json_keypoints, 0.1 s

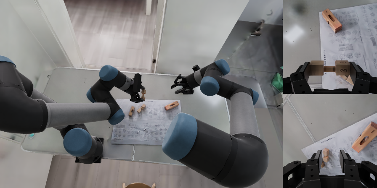R 320 -177 164, 5 60 -80, -55 -65 -52, 30. L 290 17 153, 7 -55 -83, -99 9 -14, 61. Camera -170 16 1008, 47 1 -88, 1 -100 0
{"right": {"points": [314.9, -248.8, 259.7, 334.1, -160.3, 177.1, 306.7, -193.1, 150.8]}, "left": {"points": [282.2, 83.2, 252.2, 250.0, 20.6, 147.0, 330.0, 13.3, 158.1]}}

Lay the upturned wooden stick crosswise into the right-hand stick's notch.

{"right": {"points": [354.9, -279.6, 273.3, 359.0, -166.9, 225.4, 343.1, -194.0, 186.4]}, "left": {"points": [304.1, 91.6, 264.1, 304.0, -8.7, 195.1, 344.4, -4.6, 201.3]}}
